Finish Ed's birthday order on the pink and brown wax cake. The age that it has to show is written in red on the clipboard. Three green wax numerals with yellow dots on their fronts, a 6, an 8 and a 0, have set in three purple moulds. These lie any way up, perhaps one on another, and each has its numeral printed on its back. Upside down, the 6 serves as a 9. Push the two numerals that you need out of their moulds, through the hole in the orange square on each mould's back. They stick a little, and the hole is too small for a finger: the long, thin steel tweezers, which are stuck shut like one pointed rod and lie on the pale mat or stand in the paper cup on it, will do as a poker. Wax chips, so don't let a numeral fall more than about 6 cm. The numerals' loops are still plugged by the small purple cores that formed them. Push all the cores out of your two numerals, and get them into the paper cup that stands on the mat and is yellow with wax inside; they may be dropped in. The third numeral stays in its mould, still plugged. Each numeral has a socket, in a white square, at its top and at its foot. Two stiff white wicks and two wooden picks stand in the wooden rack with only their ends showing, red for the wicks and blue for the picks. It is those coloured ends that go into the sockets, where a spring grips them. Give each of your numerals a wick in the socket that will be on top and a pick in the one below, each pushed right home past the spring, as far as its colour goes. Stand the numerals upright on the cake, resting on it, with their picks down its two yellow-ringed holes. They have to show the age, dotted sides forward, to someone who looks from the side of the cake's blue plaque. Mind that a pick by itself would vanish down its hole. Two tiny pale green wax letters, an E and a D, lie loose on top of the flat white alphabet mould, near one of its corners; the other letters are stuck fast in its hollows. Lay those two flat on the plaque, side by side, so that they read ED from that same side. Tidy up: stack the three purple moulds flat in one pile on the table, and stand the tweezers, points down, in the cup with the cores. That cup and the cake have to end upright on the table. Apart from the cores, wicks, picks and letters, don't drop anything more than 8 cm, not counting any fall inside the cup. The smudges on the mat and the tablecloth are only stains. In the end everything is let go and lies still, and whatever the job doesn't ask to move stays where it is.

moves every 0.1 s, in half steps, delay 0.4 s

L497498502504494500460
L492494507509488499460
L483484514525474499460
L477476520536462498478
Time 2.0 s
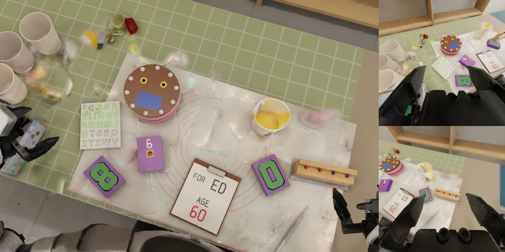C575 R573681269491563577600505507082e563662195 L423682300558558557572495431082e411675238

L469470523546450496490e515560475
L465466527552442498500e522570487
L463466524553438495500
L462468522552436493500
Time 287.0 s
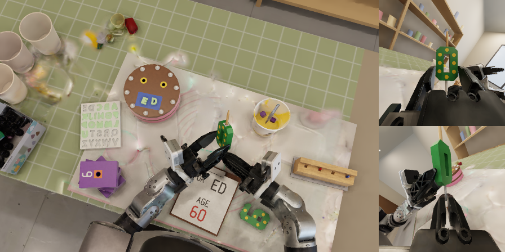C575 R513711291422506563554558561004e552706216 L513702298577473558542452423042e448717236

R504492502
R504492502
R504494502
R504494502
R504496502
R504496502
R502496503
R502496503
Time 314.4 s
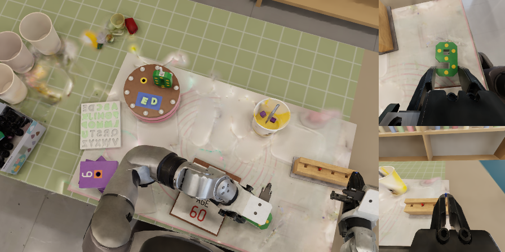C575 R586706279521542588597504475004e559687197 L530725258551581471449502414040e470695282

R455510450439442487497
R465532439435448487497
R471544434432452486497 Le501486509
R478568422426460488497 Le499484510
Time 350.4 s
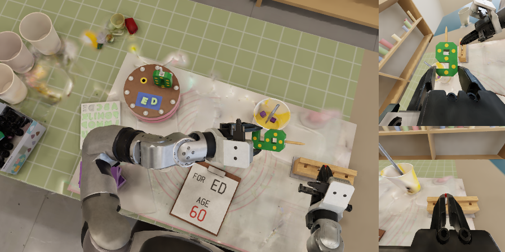C575 R570708283521542588597503475004e556695199 L531689293589541519498545411040e452684289

R455454505460440479497
R460488491452440484497
R480528470444446486497
R496550456436452486497
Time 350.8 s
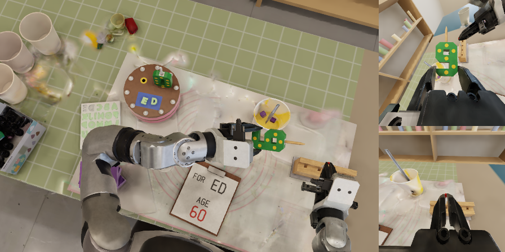C575 R566698286509548587600493494004e562685203 L531689293589541519498545411040e452684289

R518576439432464486497
R532588431432472486497
R544594424435486491497
R551594420435494491497
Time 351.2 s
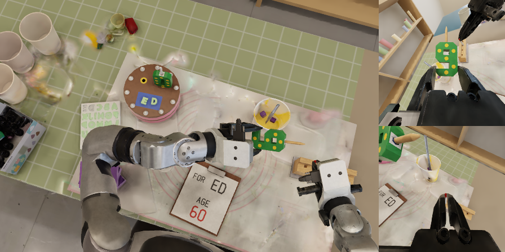C575 R560702280487576564594488532004e568669208 L531689293589541519498545411040e452684289

R543588434450502494497
R534580450466504494497
R521554472484504496497
R517528493495504496497
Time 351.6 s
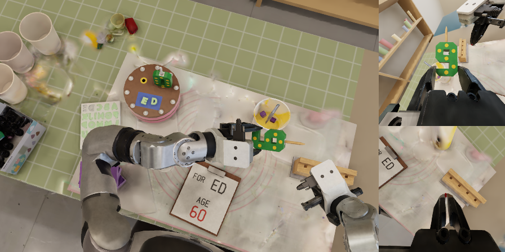C575 R564717270485594532588498547004e569664212 L531689293589541519498545411040e452684289

R512510500
R511504503
R511500503
R509500504
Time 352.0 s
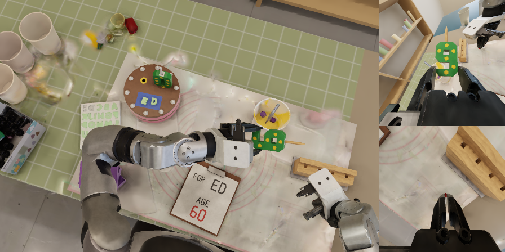C575 R566726264486597520589503546004e570666214 L531689293589541519498545411040e452684289

R509498504
R509498504
R509498504
R509498504
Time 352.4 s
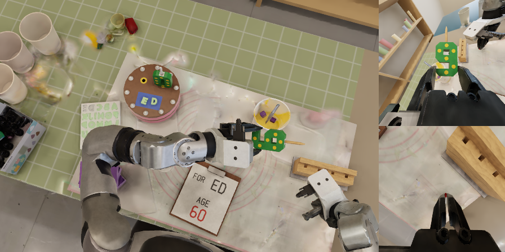C575 R566726264486597521589503546004e570667214 L531689293589541519498545411040e452684289

R509498504
R509498504
R509498504
R506498503
R504500502
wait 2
R501498502500498500528
R501498502500500500528
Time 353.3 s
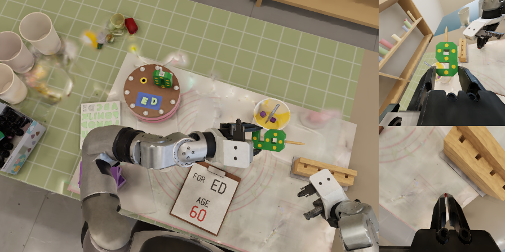C575 R567726264487597521589502545004e570667214 L531689293589541519498545411040e452684289

R501500502500500500521
R500500500500500500505
hold
hold
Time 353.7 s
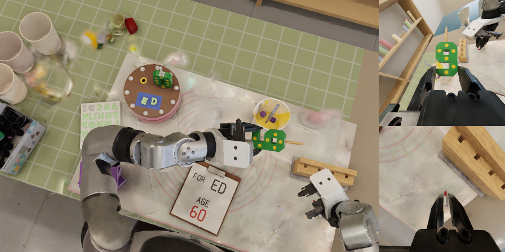C575 R568726265488597521589501545026e570667214 L531689293589541519498545411040e452684289

hold
R500494500
R501490497
R506492490
R505494485
R505496488504498502500
R502494496
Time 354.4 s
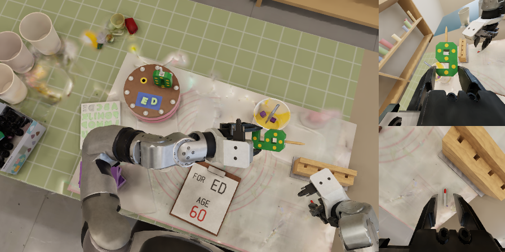C575 R568726265489597521589501545031e570667214 L531689293589541519498545411040e452684289

R502492496
R506494494
R505494493
R503494498
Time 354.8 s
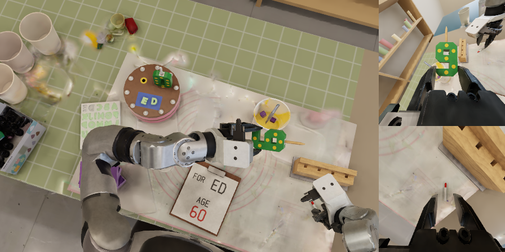C575 R569726261488597520589502545031e569664212 L531689293589541519498545411040e452684289

R503496501
R501496502
hold
hold
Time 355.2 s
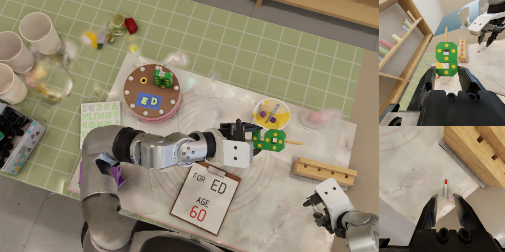C575 R570726259488597521589501546031e569661211 L531689293589541519498545411040e452684289

hold
hold
hold
hold
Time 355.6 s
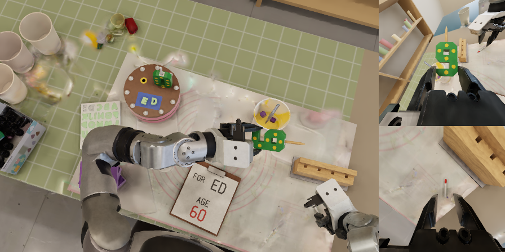C575 R570725260488597522589501546031e568660211 L531689293589541519498545411040e452684289

R502506499501502502500
R502512496501504502500
R503512498
R501514497501506502500
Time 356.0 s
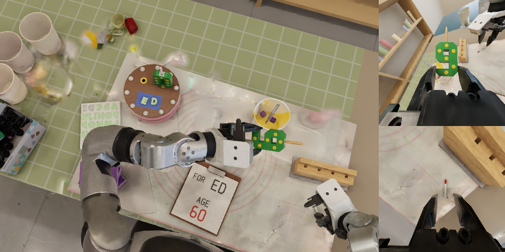C575 R570725260487597522589501546031e568660211 L531689293589541519498545411040e452684289

R501516497501506502500
R501516495
R500516496
R498518497
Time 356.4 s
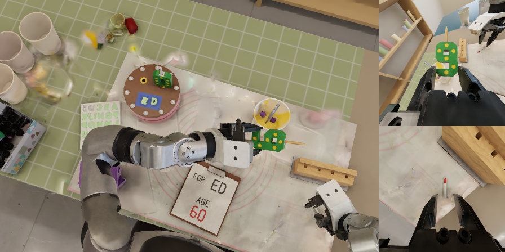C575 R571727259488596523590501543031e568661210 L531689293589541519498545411040e452684289

R496522498
R499518498
R501514497
R502510496
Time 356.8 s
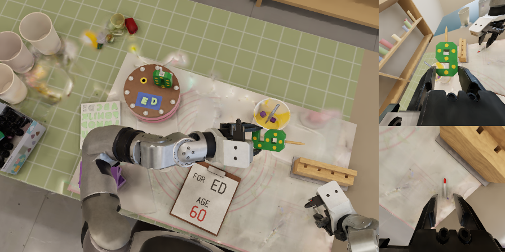C575 R570729259487596524591502542031e569663210 L531689293589541519498545411040e452684289

R502510499
R502512499
R499512498
R501512497
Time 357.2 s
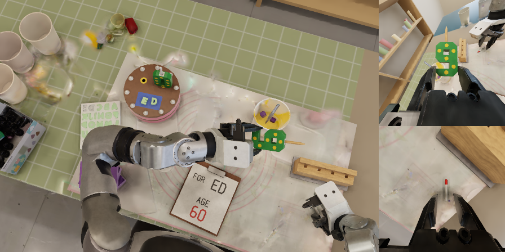C575 R570731259487596524591502542031e569665210 L531689293589541519498545411040e452684289

R499510498
R499512498
R500500500
hold
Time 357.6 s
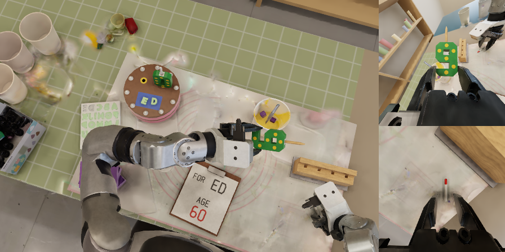C575 R570732259487596524591502542031e569666210 L531689293589541519498545411040e452684289

hold
hold
hold
R499502498
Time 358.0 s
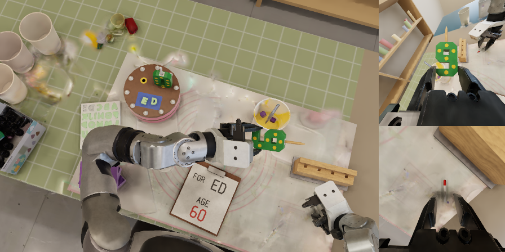C575 R571732260488596524591501542031e569667210 L531689293589541519498545411040e452684289

hold
hold
hold
hold
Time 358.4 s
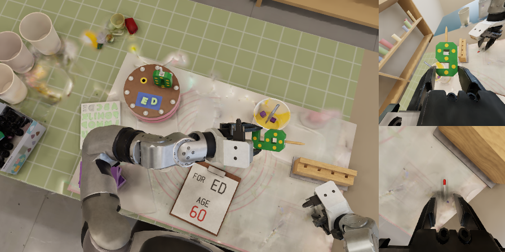C575 R571732260488596524591501542031e569667210 L531689293589541519498545411040e452684289

R500502500500500500469
R498502501500500500469
R501502502502500499481
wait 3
L499510491501504497490
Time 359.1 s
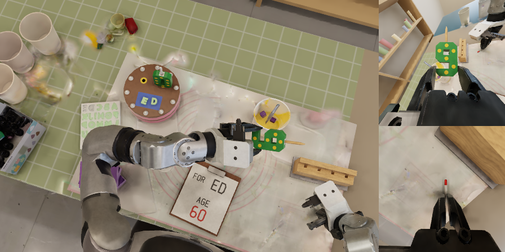C575 R570732260487596523591502542004e569667210 L531689293589541519498545411040e452684289

L498518485504508495490
R502494499 L496536465507518489490
R501488497 L494548450509524483490
R485470506506498506497 L473544437495530475490
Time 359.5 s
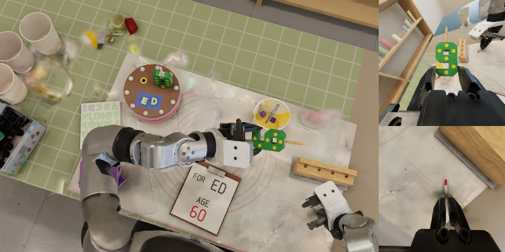C575 R570732260487596524591502542004e569667210 L531689293589541519498545411040e450685288

R468452521514496513497 L453530428482534469490
R422452550535490533497 L435500440465528460490
R385460573551484549497 L432474451454524453490
R364458588562486559497 L436452486444512447490
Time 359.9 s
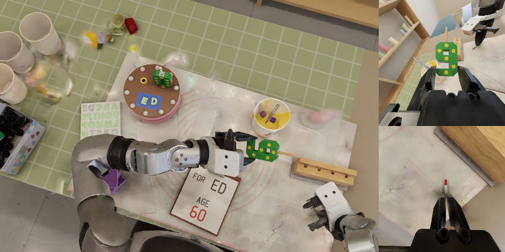C575 R571731259487596523591502542004e569665209 L528699288593535510493545411040e442690282

R365452583560490560497 L442442508436504445490
R367444574557496562497 L459438537432492447490e489526458
R370438571554500566497 L471442554430484451490e503532468
R372434563549506569497 L496448565431478457490
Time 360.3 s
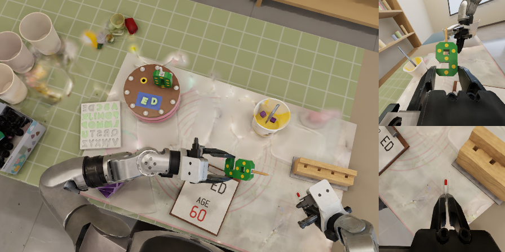C575 R555725267463582543586514549004e568667207 L515701280599514492489521403040e428694270

R375430559544510572497 L511460570434478466490
R382430552537512571497 L522472561442480476490
R390436545529514571497 L520480551451484482490
R411452531520512558497 L515490530465490488490
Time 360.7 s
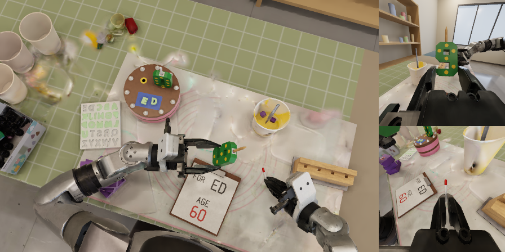C575 R531714282437539568578531555004e563686207 L511690290598480505501479402040e427699264

R428462519514510548497 L510494517477494492490
R452476509510504529497 L505498504488498495490
R465482504507502519497 L503498498494502497490
R481492499502500508497 L503498494
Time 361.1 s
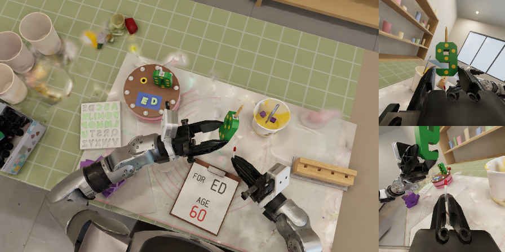C575 R515705289436503577568550554004e556700209 L514687299594473520507456410040e431702265

R485490497503498505497 L503498494
R488492495 L502498492
R488490495 L502498492
R488490495 L502498492
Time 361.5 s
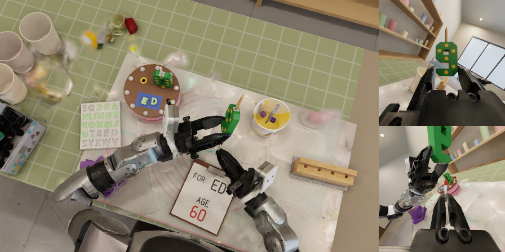C575 R510703291440493580564556553004e550706210 L514687300594473523508453412040e432703265

R488490495 L502498492
R488490495 L502496492
R488490495 L502498492
R488490495 L501498495
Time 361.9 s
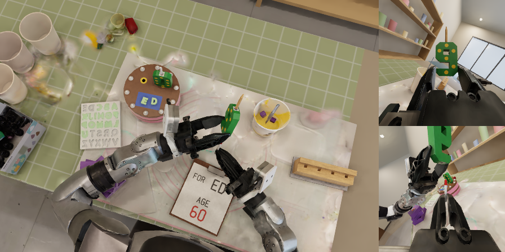C575 R511703291440493580564556553004e549706210 L514687300594473523508452412040e432703265

R488490495 L501498495
R490490494 L501498495
R494492497 L501498495
R496496498 L501498497
hold
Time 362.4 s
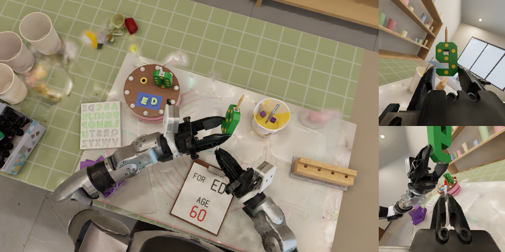C575 R510703291440493579563556553004e549706210 L514687300594473522507452413040e432703265

hold
hold
R500490504
R504484507
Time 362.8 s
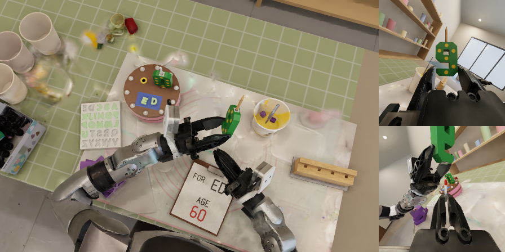C575 R509702291439491579562556555004e549706210 L514687300594472522506452413040e432703265

R505480509
R507486508
R506488506501500497497
R507490508
R507488508
R507488508
R508486507
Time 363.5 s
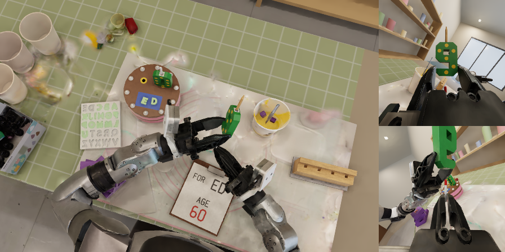C575 R509700292438491578562556555004e550706212 L514686299594472522506451413040e432703265

R508488507
R505492504
R504496502
R504498502
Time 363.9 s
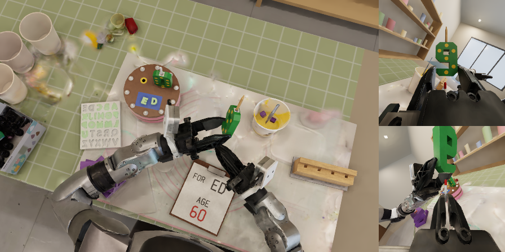C575 R510698293438492578562555555004e551705213 L514686299594472522506451413040e432703265

R504498502
R504498502
R504498502
R504498502
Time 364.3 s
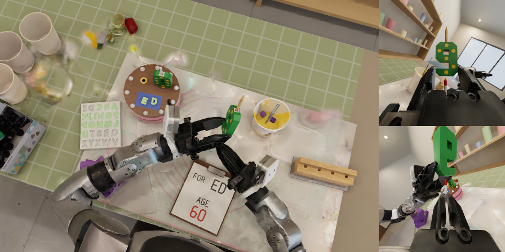C575 R510697293438491578563555555004e552705213 L514686299594472522506451413040e432703265

R504498502
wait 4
R503500501
R504498500
R504496500
R503494501
R501494502
R501494502
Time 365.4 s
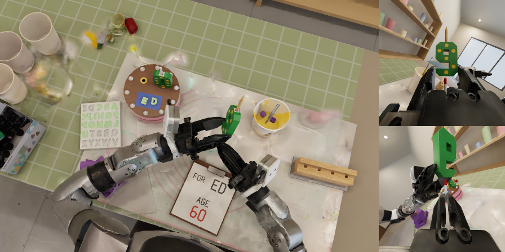C575 R511697294439492578563555555004e552705213 L514686299594472522506451413040e432703265

hold
hold
R500496500
R501496502
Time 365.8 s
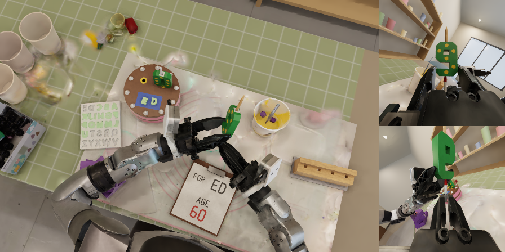C575 R511696294439492578563555555004e552705214 L514686299594472522506451413040e432703265

R502492503
R503488505
R504488507
R505484509
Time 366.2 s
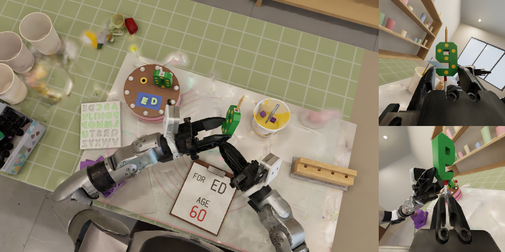C575 R512696294439492578563555555004e553704214 L514686299594472522506451413040e432703265

R505484509
R508484509 L501504497
R507486508 L502504496
R506490506 L502504496
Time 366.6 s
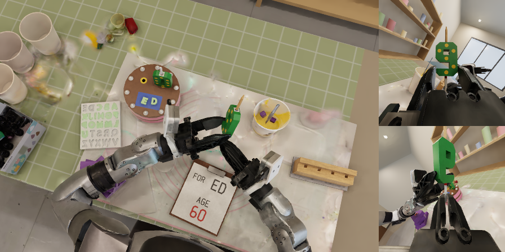C575 R512695295438492578562555555004e554704215 L514686300593472523507452413040e432703265

R505492504 L502504496
R505492504 L502504496
R505492504 L502504496
R505492504 L502504496
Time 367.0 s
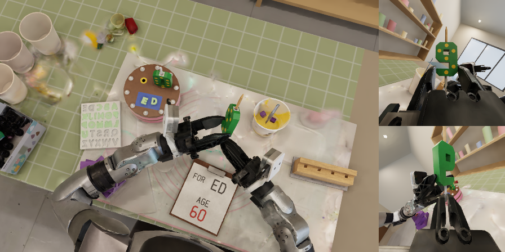C575 R512693295437493578562556555004e554704216 L514686300593472523507452413040e432703265

R505492504 L502504496
R504494502 L502504496
R504494502 L501504497
R504494502504502500515 L501504497
R504494502503502501515 L501504497
R503496501503502501511
R496506498 L495494507
R496506498 L495494507
R496506498 L497496506
R496506498 L497494506
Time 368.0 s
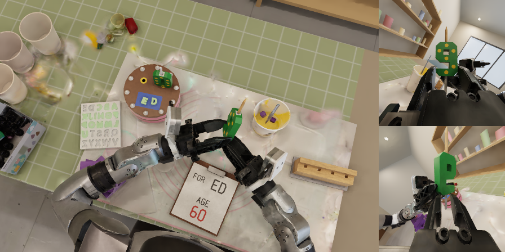C575 R513692296439491579563555555017e554704217 L515687298594473520505451413040e432703265

R502520476 L495488507510496501490
R509534456 L493480508515496503490
R508526463 L485458511536494507490
R503506482 L480440514553492508490
R500498496 L476426519573490513490
